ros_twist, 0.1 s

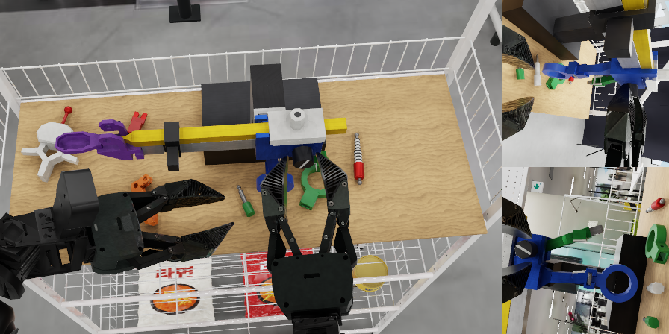R 517 -41 190, 100 -3 2, 3 99 -17, 30. L 507 56 79, 24 -91 -34, -97 -26 0, 35. Camera 239 38 774, 43 -3 -90, -8 -100 0

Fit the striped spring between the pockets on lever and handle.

right_twist: {linear: {x: 0.000, y: 0.000, z: 0.000}, angular: {x: 0.00, y: 0.00, z: 0.00}}
right_gripper: {position: 0.037}
left_twist: {linear: {x: 0.000, y: 0.000, z: 0.000}, angular: {x: 0.00, y: 0.00, z: 0.00}}
left_gripper: {position: 0.036}
